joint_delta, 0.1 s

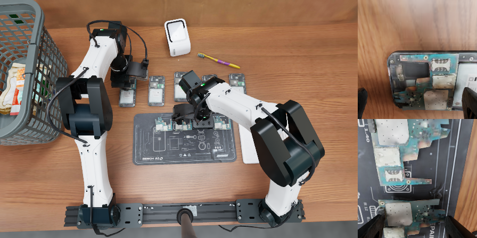R joints 33 117 76 -50 0 -57, 310 -52 26, 3 1 -100, 100 0 3, 53. L joints -2 144 121 -66 -1 88, 489 226 24, 4 1 -100, -100 3 -4, 82. Camera 63 32 783, 32 -1 -95, -3 -100 0

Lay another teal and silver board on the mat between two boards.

R497505488507499501493 L502502490504499500501
